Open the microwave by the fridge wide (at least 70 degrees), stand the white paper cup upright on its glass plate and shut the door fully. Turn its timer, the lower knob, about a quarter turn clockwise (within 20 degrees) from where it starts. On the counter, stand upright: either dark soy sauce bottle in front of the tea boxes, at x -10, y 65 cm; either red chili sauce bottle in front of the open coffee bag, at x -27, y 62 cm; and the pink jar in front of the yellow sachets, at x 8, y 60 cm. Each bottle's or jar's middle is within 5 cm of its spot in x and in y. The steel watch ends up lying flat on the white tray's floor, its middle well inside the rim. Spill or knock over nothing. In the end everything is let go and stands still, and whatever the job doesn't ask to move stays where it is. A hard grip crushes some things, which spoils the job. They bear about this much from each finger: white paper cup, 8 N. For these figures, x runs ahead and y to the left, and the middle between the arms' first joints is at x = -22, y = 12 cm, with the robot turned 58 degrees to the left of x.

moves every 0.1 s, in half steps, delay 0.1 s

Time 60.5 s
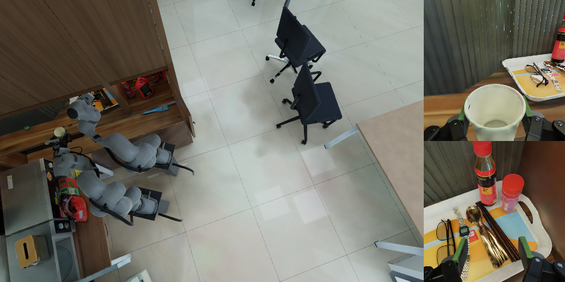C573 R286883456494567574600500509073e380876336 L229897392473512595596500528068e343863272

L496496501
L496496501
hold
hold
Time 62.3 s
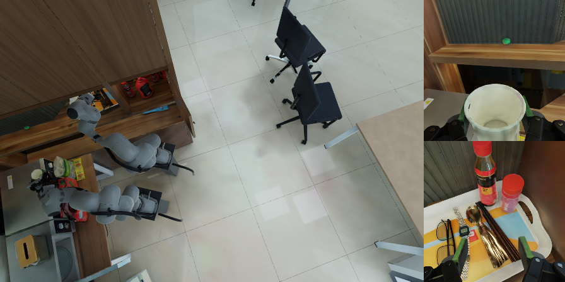C573 R286883456494567574600500509073e380876336 L193914308436520574577507564068e345863264

L573576197499464503500e575510472
L573552296501478504500e565508481
L617576238503468503500e582514482
L601550329504478505500e568512491
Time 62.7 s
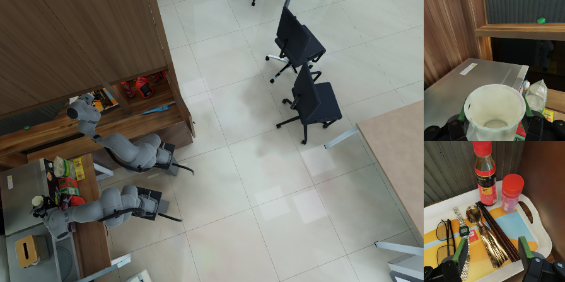C573 R286883456494567574600500509073e380876336 L199925266424521561564507577068e352864260

L645570290508470504500e587516495
L683578290511464507500e600520504
L653560348509474508500e584518507
L668556370513474513500e591522515
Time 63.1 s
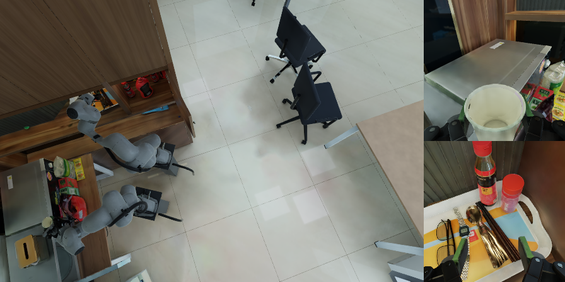C573 R286883456494567574600500509073e380876336 L219938229413520546547503588068e360866259

L658546411513476515500e589524522
L648542430511478515500e582524526
L616526461509484514500e570520528
L570504496504492513500e554516523
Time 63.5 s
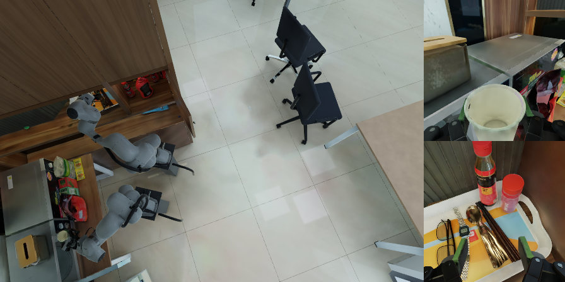C573 R286883456494567574600500509073e380876336 L240947213407515535535499594068e368868260

L533492517501498510500
L514488525501502508500
L509488522500504506500
L509490520500502506500
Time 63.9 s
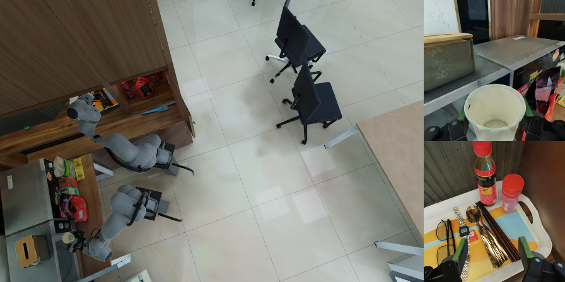C573 R286883456494567574600500509073e380876336 L244947213406513533533499594068e371869261

L509490520498502507500
L508490518497502505500
L506490513
L504492507
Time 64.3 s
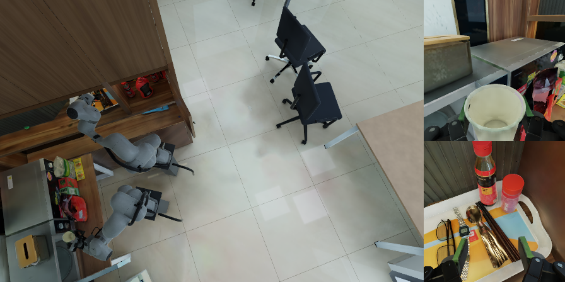C573 R286883456494567574600500509073e380876336 L244947215407511534534500594068e372869262

L503496503
hold
L497504499
L497504499
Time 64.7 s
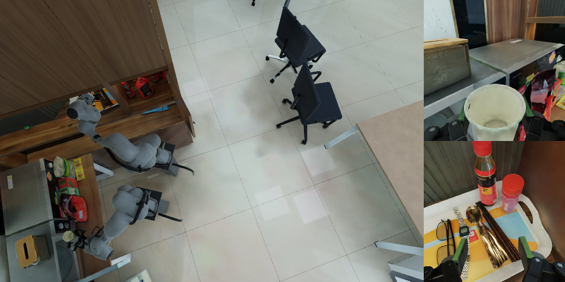C573 R286883456494567574600500509073e380876336 L245946216406510534534501594068e374870263

L497504497
L497504497
L497504497
L497504497
L497504497
L497504497
L497502497
L497500497
L497498497
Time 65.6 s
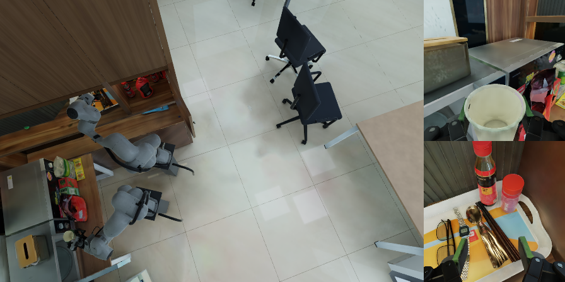C573 R286883456494567574600500509073e380876336 L245946216407511534534500594068e374870263

L497498497
hold
hold
hold
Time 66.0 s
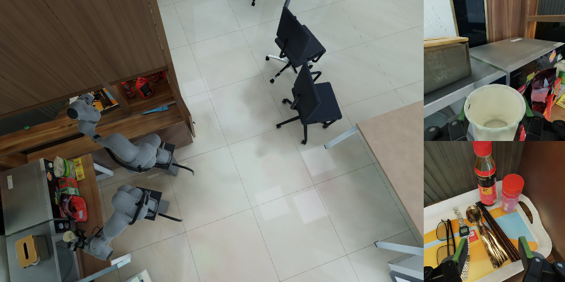C573 R286883456494567574600500509073e380876336 L244946215407511534534501594068e372869262

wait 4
L488520481503494501500
L478542463503488501500
L466562446501484502500
L470556453500486500500
L466562448497486499500
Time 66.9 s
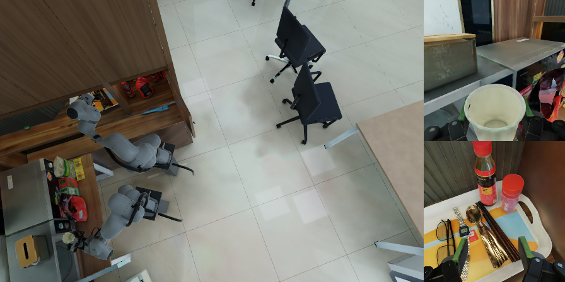C573 R286883456494567574600500509073e380876336 L241952211405510529529499596068e365868259

L465564442497484499500
L463570432498482501500
L472560446497486499500
L471566442497486497500
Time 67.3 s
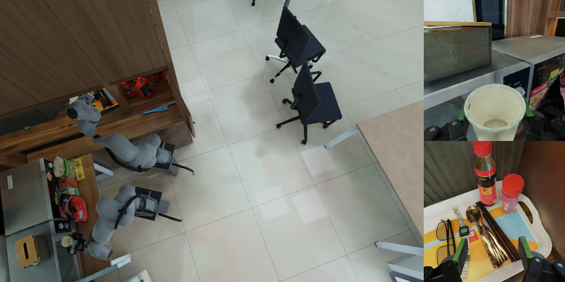C573 R286883456494567574600500509073e380876336 L237958205403509522522499597068e352865254

L468568439497484497500
L465574431497480499500
L474564445497484499500
L472572444497486497500
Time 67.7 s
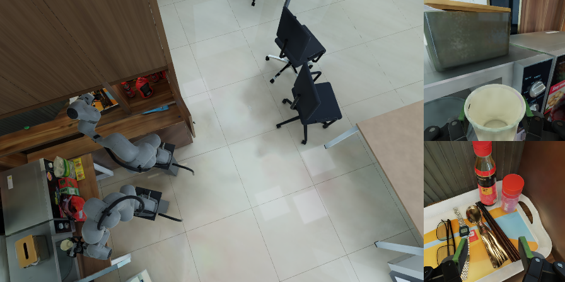C573 R286883456494567574600500509073e380876336 L231967197401509514514499599068e330866253

L470572440497484497500
L468576433497482499500
L475564447497486499500
L475568443497486499500
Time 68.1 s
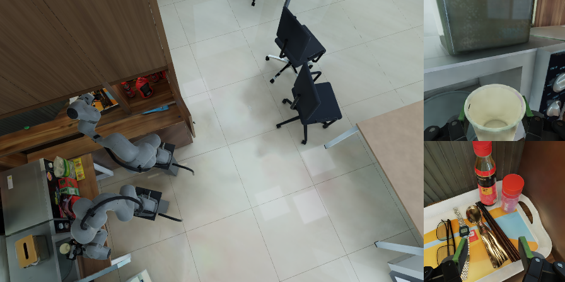C573 R286883456494567574600500509073e380876336 L227974190401509508508499600068e314871252

L477568436497482499500
L474570426498480501500e393570486
L483558440500484500500e412560493
L478560438501486502500
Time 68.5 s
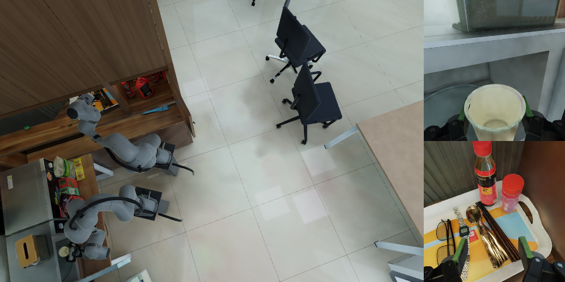C573 R286883456494567574600500509073e380876336 L221984182400509500500501600068e298879251

L472560433503486501500
L464562426504484505500
L474550437504486505500e436568485
L463540438504488505500e443566487
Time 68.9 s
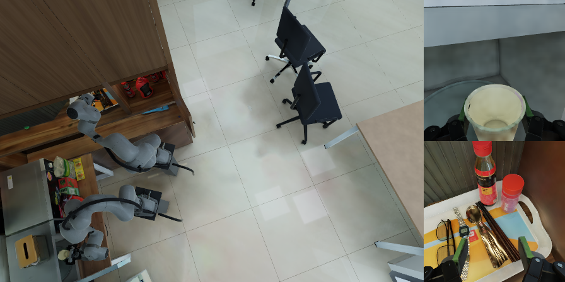C573 R286883456494567574600500509073e380876336 L215991176400508494494502600068e287888250

L453532439504490505500
L436526437504492505500
L450518449505494503500
L445518446504494501500
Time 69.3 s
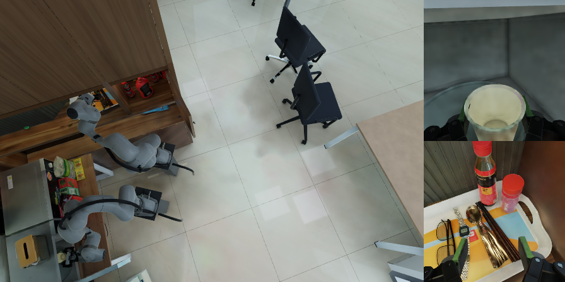C573 R286883456494567574600500509073e380876336 L207995171400506493493502600068e280896249

L448518443504492501500
L446514442504492501500
L456514447506492500500
L465516450506492498500
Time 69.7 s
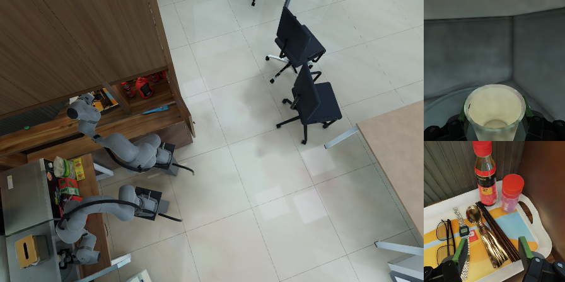C573 R286883456494567574600500509073e380876336 L196997167400505494494502600068e276902249

L475516454506490498500
L482516456504490499500
L491512459504490499500e505506471
L495512459504490501500e509504470
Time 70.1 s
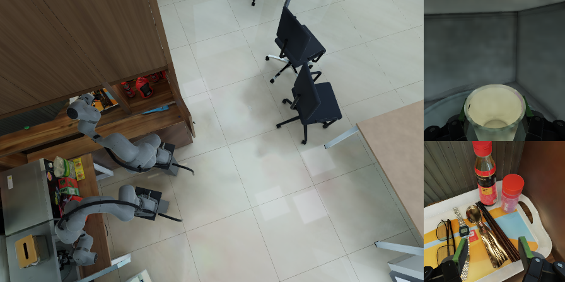C573 R286883456494567574600500509073e380876336 L191999166400505494494502600068e275905248

L499512458504490501500
L502510461504490499500
L505514463504490499500
L506516467502492499500
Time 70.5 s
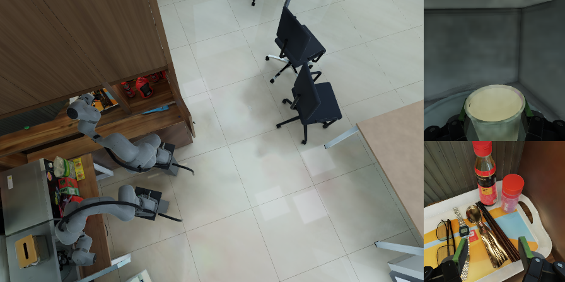C573 R286883456494567574600500509073e380876336 L189999164400505494494501600068e274907246

L507516468502492499500
L510512467502490499500
L511506469502490499500e512496477
L513502469502490499500e514492479
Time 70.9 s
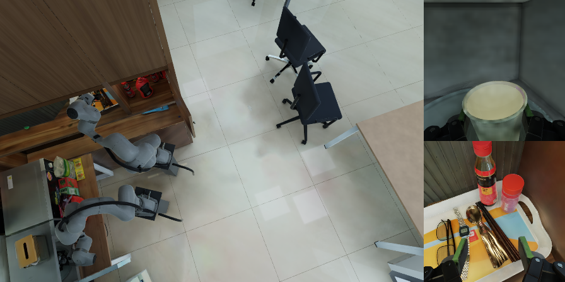C573 R286883456494567574600500509073e380876336 L188999164400505494494501600068e274908245

L513498469502490499500
L516496470502490499500
L516496472502490499500
L514494477500492500500
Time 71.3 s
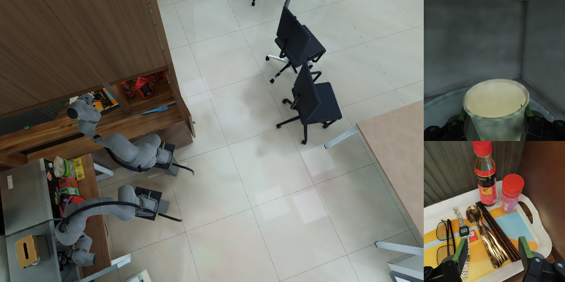C573 R286883456494567574600500509073e380876336 L189999163400506493493500600068e274909244

L510492484
L504490494
L501492502
L499496504
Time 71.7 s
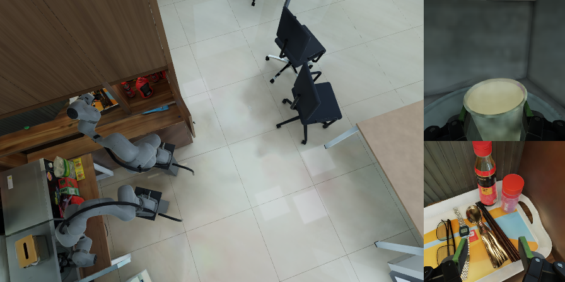C573 R286883456494567574600500509073e380876336 L190999160401506490490500599068e275908242

L502500506
L506502504
L506504504
L505502503
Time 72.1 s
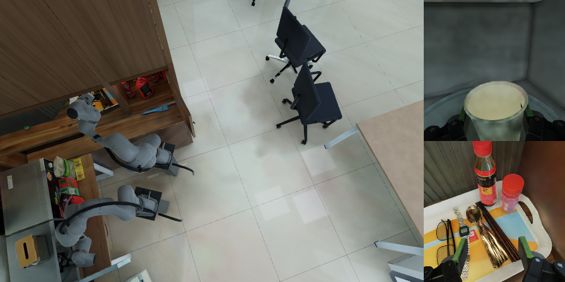C573 R286883456494567574600500509073e380876336 L190999160401506489489501599068e276907242

L503500503
hold
hold
hold
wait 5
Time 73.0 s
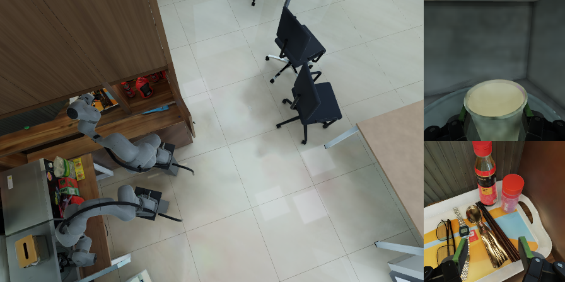C573 R286883456494567574600500509073e380876336 L190999160401506489489500599068e276907242

hold
hold
hold
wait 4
L500502500502500499523
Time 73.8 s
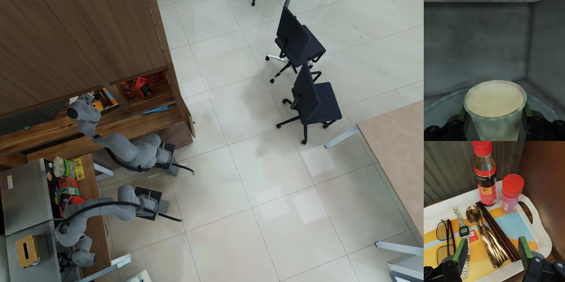C573 R286883456494567574600500509073e380876336 L190999160401506490490501599068e276907243

L500502500500500500523
L500502500500500500521
L499502498500500500511
hold
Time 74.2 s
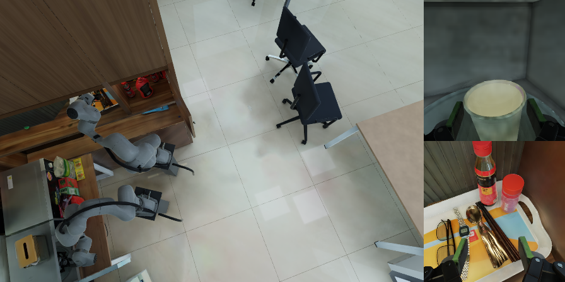C573 R286883456494567574600500509073e380876336 L190999160401506490490501599091e276907243

hold
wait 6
L528496503
L557492509
L584488513501500497500
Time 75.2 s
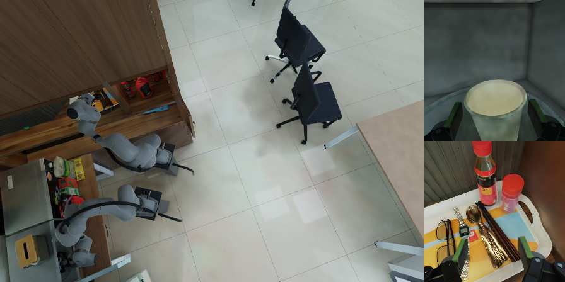C573 R286883456494567574600500509073e380876336 L192999160401505489489501599091e276906242

L573488517
L574476527503502495500
L575466537502504493500
L585458542502504493500
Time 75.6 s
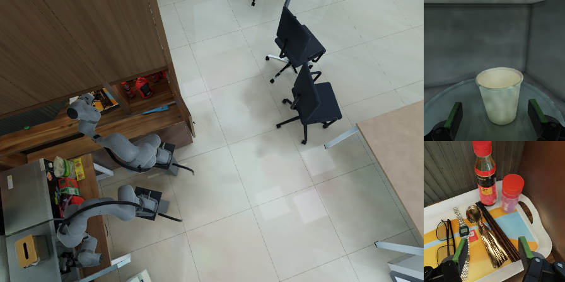C573 R286883456494567574600500509073e380876336 L203999160401507489489500599091e278903243

L569462537502502493500
L579446550503502489460e551416540
L588432566505504482460e575392556
L600412575507504475460
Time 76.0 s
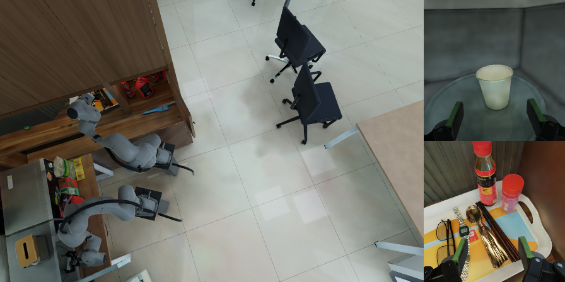C573 R286883456494567574600500509073e380876336 L213998163401512490490500600083e283896245

L607396577510502472460
L614386560512498471460
L618380546515498474460
L621382524514498479460
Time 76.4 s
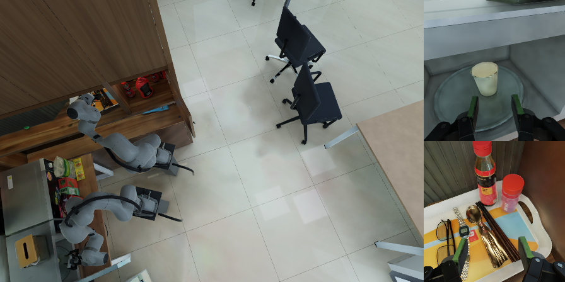C573 R286883456494567574600500509073e380876336 L230984170405531492492502600041e302877254

L616388509514498485460
L580402506512500498468e832464435
L571378492511500509478e810496453
L574362476509500510487
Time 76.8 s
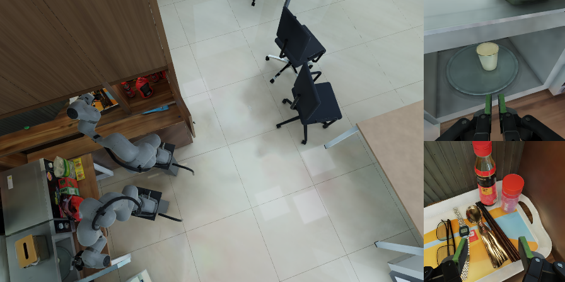C573 R286883456494567574600500509073e380876336 L246976170411546494492498600004e336866253

L601368455504498501500
L615374440501498496500
L609396442499496492500
L597416444500496487500
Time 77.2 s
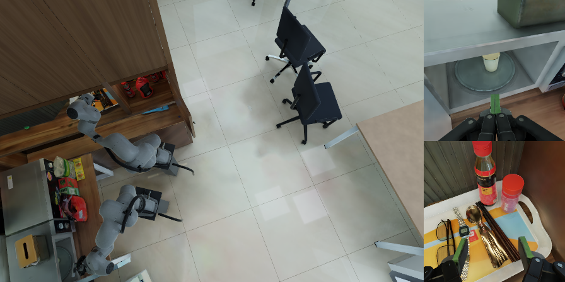C573 R286883456494567574600500509073e380876336 L262961163412547496493494600000e362867254

L582432448501498485500
L555452461500500487500
L556460457501500485500
L563466453501500483500
